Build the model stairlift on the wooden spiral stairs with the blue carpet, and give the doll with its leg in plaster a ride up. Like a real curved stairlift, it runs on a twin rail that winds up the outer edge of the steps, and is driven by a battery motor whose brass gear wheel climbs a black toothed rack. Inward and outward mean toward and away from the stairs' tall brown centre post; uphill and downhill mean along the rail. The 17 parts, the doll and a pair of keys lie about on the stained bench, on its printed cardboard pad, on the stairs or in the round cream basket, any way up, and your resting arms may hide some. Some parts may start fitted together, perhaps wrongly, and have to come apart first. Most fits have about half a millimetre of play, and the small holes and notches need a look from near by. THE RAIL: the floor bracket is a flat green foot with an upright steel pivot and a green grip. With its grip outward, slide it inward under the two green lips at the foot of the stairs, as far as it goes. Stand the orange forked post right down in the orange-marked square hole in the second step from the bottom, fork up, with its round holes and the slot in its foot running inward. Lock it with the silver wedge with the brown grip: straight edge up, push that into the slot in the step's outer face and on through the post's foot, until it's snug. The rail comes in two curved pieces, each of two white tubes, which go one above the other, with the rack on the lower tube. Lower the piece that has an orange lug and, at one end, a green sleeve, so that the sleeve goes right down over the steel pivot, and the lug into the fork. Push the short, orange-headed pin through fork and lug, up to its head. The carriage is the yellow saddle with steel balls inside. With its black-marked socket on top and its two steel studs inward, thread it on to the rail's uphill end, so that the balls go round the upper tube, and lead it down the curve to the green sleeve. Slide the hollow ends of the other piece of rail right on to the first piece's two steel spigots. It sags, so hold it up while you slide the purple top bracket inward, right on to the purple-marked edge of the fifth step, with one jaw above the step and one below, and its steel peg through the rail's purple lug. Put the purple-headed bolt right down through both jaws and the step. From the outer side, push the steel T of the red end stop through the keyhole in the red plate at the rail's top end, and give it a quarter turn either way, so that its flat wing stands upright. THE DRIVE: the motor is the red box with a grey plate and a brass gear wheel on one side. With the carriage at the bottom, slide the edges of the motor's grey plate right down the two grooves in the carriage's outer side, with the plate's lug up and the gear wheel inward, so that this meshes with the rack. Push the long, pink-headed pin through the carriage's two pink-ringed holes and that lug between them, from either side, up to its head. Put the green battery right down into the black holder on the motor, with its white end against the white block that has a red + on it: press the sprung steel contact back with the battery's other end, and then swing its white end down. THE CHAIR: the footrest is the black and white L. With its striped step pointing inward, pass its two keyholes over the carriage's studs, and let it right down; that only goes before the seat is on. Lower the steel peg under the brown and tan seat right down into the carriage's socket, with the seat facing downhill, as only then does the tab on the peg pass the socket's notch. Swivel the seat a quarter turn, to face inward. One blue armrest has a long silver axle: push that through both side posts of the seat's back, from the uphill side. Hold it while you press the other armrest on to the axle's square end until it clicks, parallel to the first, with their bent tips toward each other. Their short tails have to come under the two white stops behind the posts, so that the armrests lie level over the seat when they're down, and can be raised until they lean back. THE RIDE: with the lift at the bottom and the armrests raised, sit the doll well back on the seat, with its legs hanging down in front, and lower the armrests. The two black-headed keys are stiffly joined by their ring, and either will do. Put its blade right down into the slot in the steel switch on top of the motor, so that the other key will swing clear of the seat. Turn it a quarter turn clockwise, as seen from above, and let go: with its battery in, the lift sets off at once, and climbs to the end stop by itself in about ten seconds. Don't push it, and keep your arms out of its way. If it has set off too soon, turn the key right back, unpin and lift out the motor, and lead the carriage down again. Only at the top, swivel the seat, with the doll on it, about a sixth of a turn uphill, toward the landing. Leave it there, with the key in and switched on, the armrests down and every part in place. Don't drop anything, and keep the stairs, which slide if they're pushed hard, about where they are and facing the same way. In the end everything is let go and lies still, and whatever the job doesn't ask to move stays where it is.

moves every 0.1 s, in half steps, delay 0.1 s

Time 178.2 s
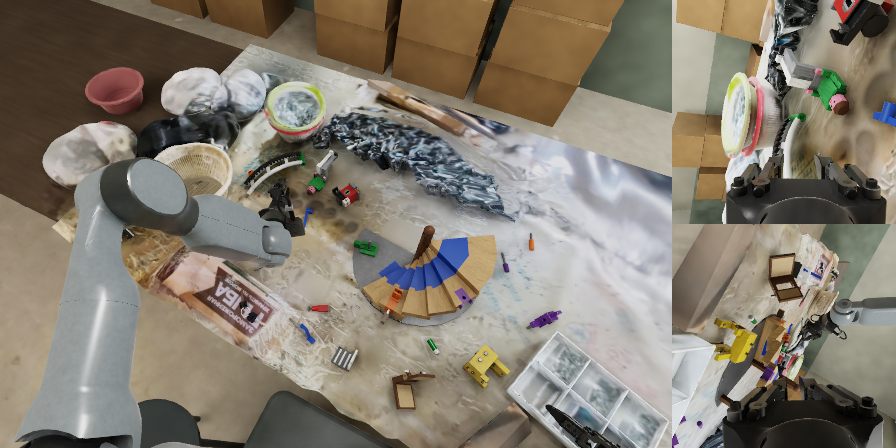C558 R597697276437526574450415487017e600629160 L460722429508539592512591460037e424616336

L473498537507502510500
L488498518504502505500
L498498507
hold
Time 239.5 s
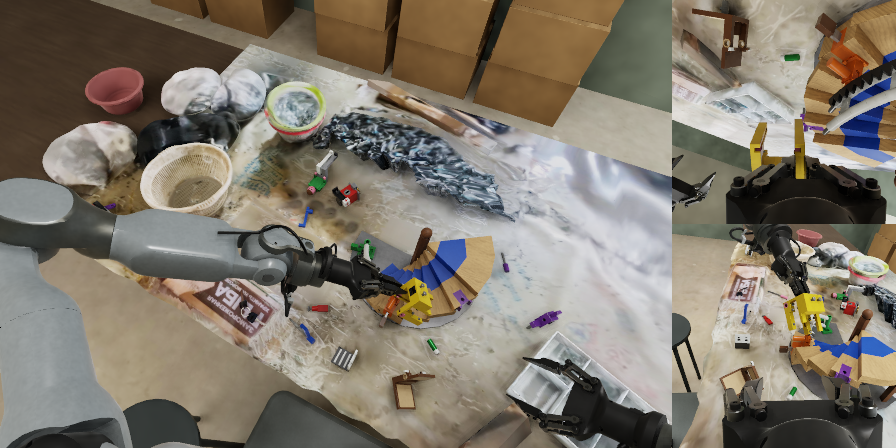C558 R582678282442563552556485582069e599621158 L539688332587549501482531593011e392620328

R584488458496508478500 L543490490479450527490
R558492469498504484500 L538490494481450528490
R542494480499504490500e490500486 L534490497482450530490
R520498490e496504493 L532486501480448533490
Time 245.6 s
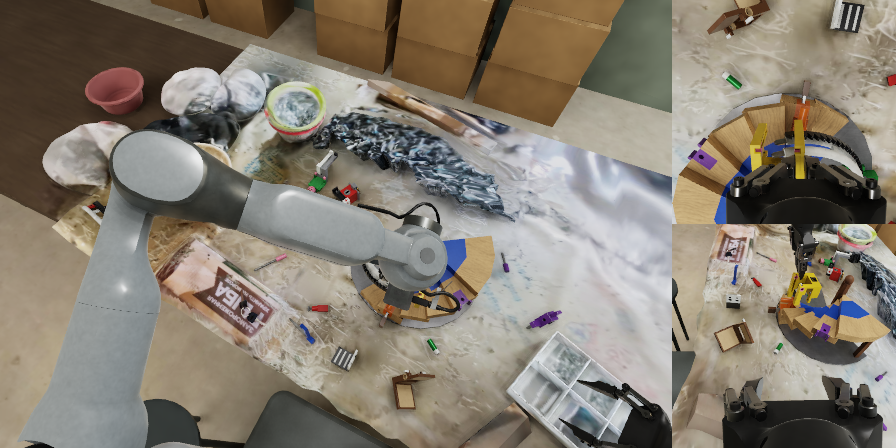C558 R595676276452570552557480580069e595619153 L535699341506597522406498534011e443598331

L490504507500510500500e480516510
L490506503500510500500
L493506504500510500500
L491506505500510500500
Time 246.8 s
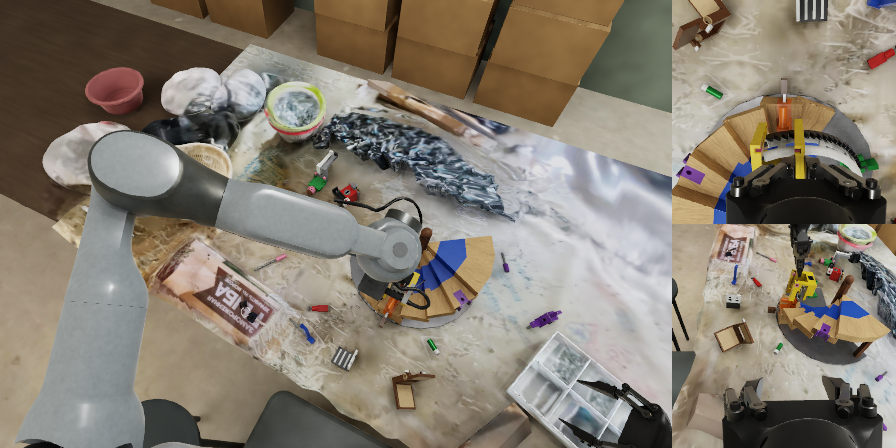C558 R595676276452570552557480580069e595619153 L531701344510597522413497549011e435601333

L495504504500504500500
L497504503
L495504504498504501500
L497504503498506501500
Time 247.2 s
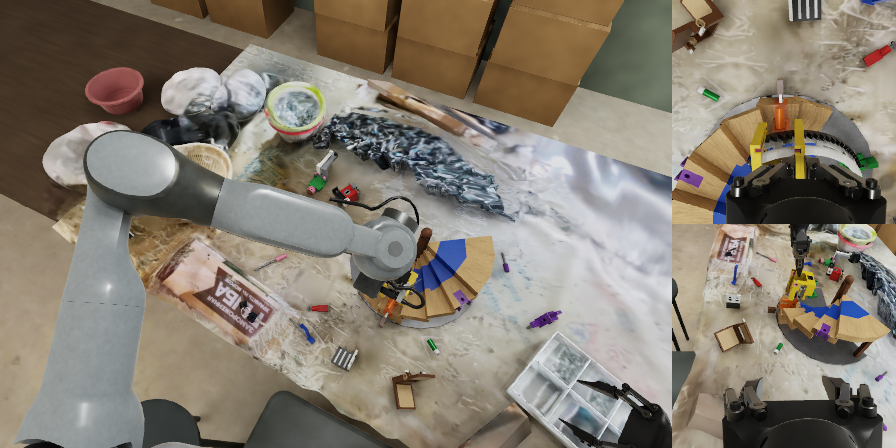C558 R595676276452570552557480580069e595619153 L530701345510597521415497552011e434601333

L495504505
L495504505500504500500
L495504505
L497504503500504500500
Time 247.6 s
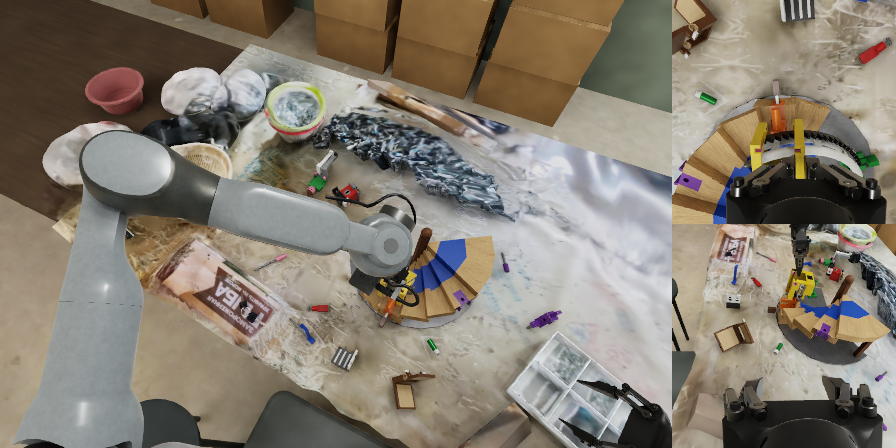C558 R595676276452570552557480580069e595619153 L530702346511597521416498555011e432602333

L497504503
L495504504500504500500
L497504503
hold
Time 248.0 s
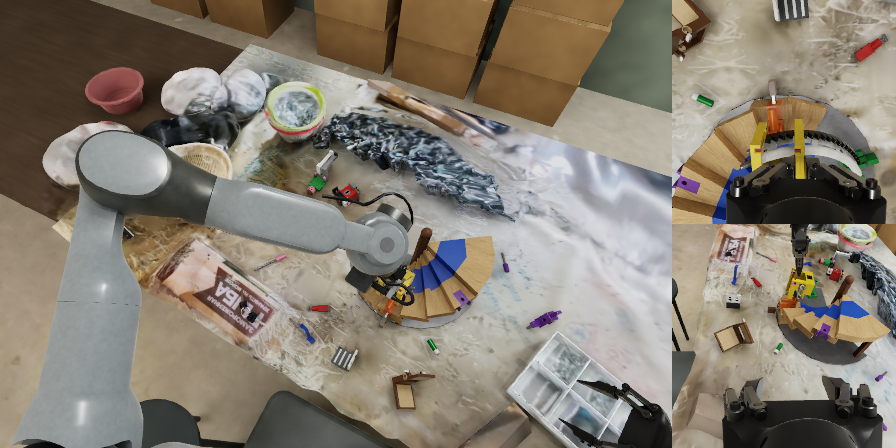C558 R595676276452570552557480580069e595619153 L529702347512597521418497557011e431602333

hold
hold
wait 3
L494504508500508500514
L488508516500518500507
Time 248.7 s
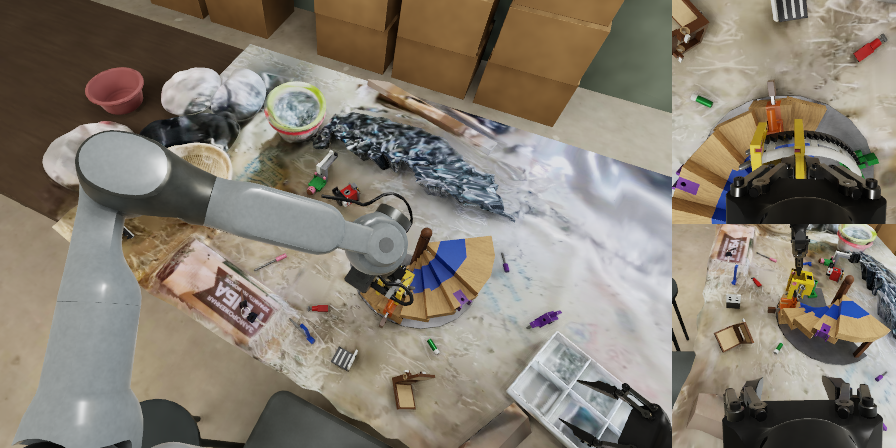C558 R595676276452570552557480580069e595619153 L529702347512597521420498560014e429602333

L478514525500524500500
L475518528500528500500
L474520532499530502500
L476520534499530502500e474498497
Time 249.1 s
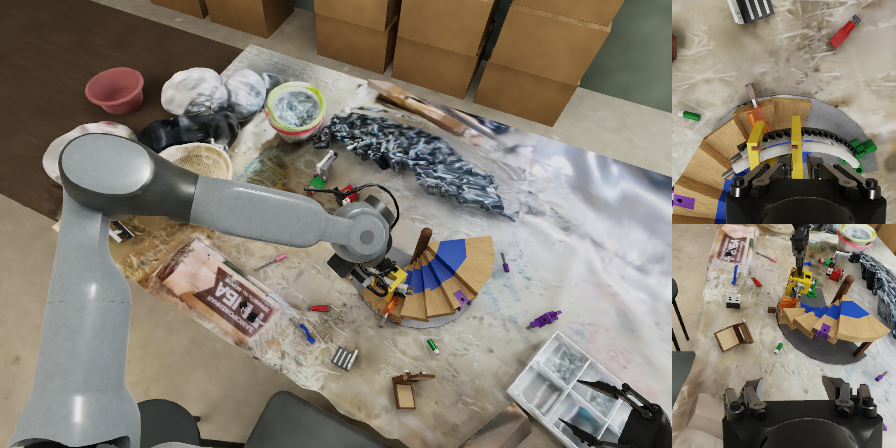C558 R595676276452570552557480580069e595619153 L525705352516597518434497575019e423604334

L481518536500530500500e482490495
L478516541500530500500
L481516543500530500500
L485518542500530500500e512466492
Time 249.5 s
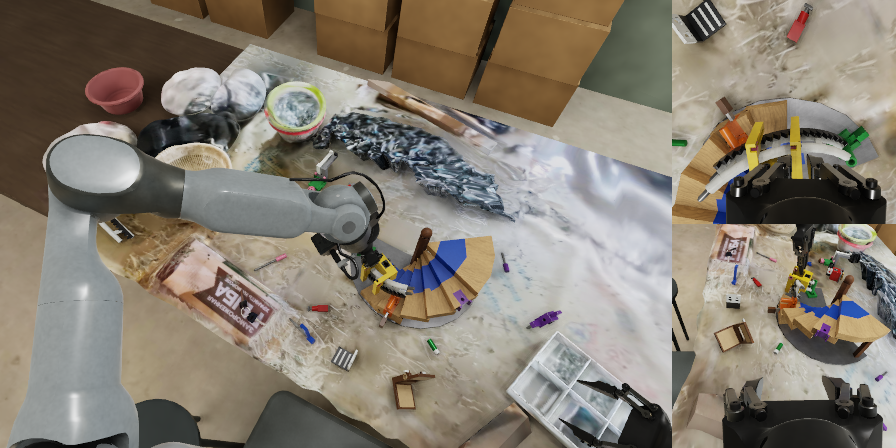C558 R595676276452570552557480580069e595619153 L522709358521597513454498589019e420604333

L488514545502530501500e523466492
L489512551502530501500
L493514548501530502500
L496518545501530502500e543480496
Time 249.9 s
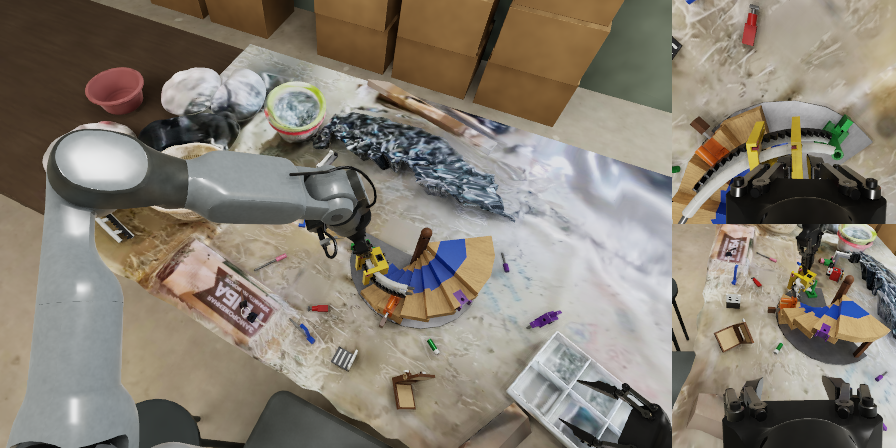C558 R595676276452570552557480580069e595619153 L521712365522597509474498596019e423600333

L500516544500528500500e556472492
L495512549502528501500
L496508545504520501500
L502510531502514501500
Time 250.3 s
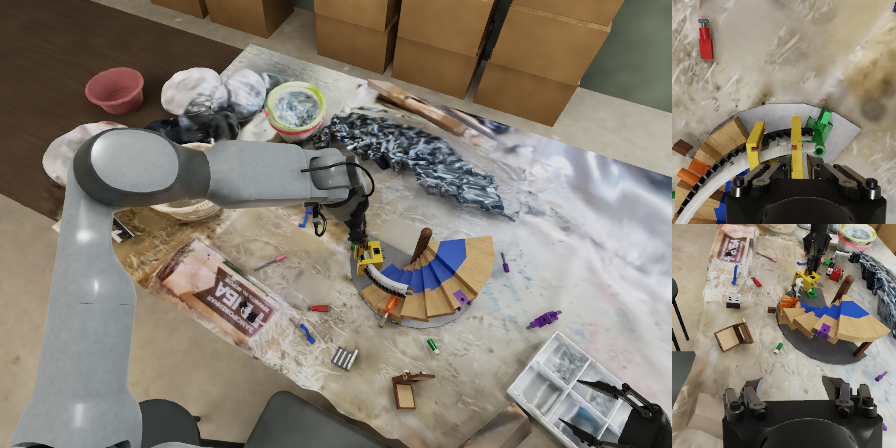C558 R595676276452570552557480580069e595619153 L521715372524597504494498600019e431598332

L504508520500514500500e534496497
L503506518500512500500e532496497
L498502515
L501498510
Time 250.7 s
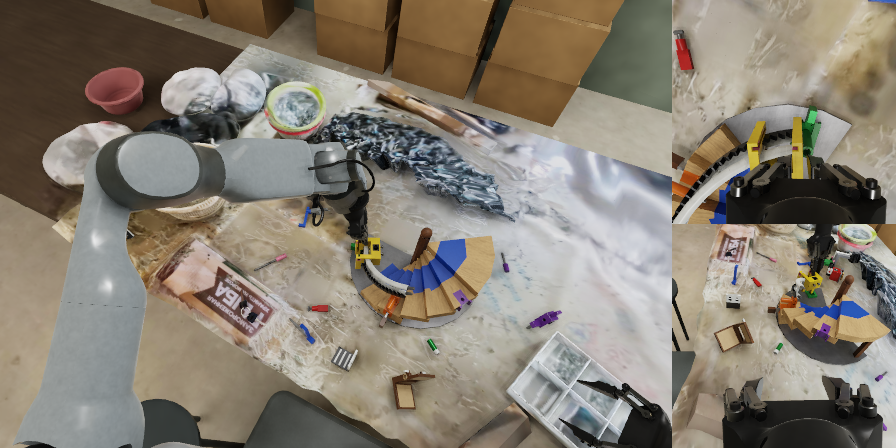C558 R595676276452570552557480580069e595619153 L521716375524597501504498600019e436598332

hold
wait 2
L497488503
L492476502
L488456503
